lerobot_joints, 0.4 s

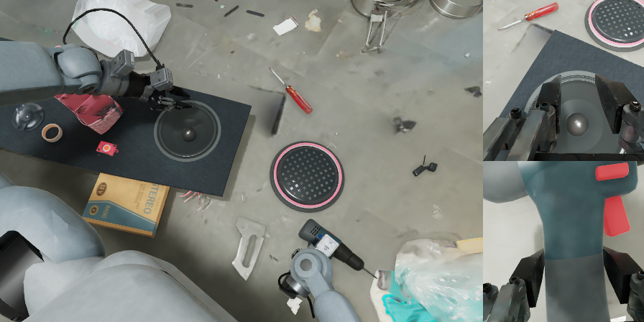R joints -41 59 -43 92 101 -19 66, 312 -100 -120, 17 -3 -99, -6 -100 2, 52. L joints 60 10 17 -97 -69 -7 26, 411 417 161, 54 -45 -71, -64 -77 0, 31. Camera 126 5 1039, 26 21 -94, 62 -78 0
{"right_j1.pos": -41.3, "right_j2.pos": 58.8, "right_j3.pos": -43.1, "right_j4.pos": 92.2, "right_j5.pos": 101.3, "right_j6.pos": -19.3, "right_j7.pos": 66.1, "right_grip.pos": 51, "left_j1.pos": 60.3, "left_j2.pos": 10.4, "left_j3.pos": 17.4, "left_j4.pos": -97.4, "left_j5.pos": -69.4, "left_j6.pos": -7.3, "left_j7.pos": 26.3, "left_grip.pos": 31}

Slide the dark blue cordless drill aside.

{"right_j1.pos": -43.2, "right_j2.pos": 63.1, "right_j3.pos": -41.0, "right_j4.pos": 91.5, "right_j5.pos": 102.0, "right_j6.pos": -12.5, "right_j7.pos": 70.4, "right_grip.pos": 11, "left_j1.pos": 60.3, "left_j2.pos": 10.4, "left_j3.pos": 17.4, "left_j4.pos": -97.4, "left_j5.pos": -69.4, "left_j6.pos": -7.3, "left_j7.pos": 26.3, "left_grip.pos": 31}
